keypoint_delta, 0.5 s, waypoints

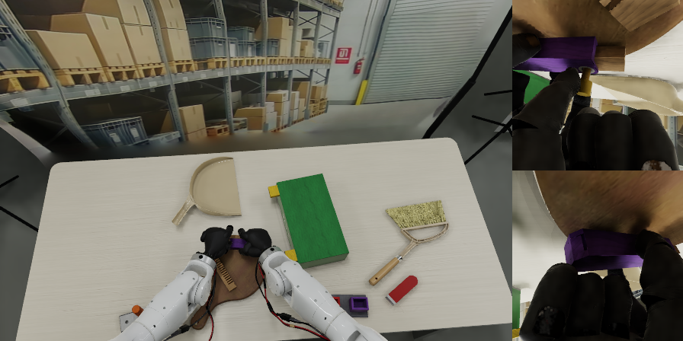R -64 1341 460, -79 61 7, -8 0 -100, 32, tips 11 -115 205, 14 -158 198, -3 -123 128, 10 -123 116, 29 -121 107. L -101 1311 469, 65 71 28, -23 -17 96, 8, tips 8 137 214, 1 149 197, -14 122 126, 0 125 114, 14 123 106. Camera 1369, -1 87 49, 100 1 0

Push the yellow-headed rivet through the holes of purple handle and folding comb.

R500499500498502469503502532t500500500i500500500 L496510495498506490494502506t500500500i500501501
